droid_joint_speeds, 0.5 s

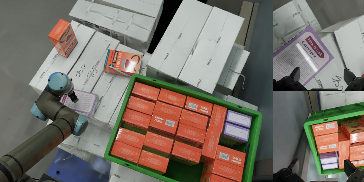R joints 44 -126 110 -95 -71 -40, 373 -375 430, 47 -1 -88, 2 100 1, 88. L joints 87 -86 126 -140 -76 23, 479 481 105, 17 25 -95, 39 87 29, 88. Camera 244 -30 1271, 31 17 -93, 47 -88 0

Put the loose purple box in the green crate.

[0.00, 0.00, 0.00, 0.00, 0.00, 0.00, 0.00, -0.01, -0.06, 0.85, -1.70, 0.00, 1.31, 0.00]
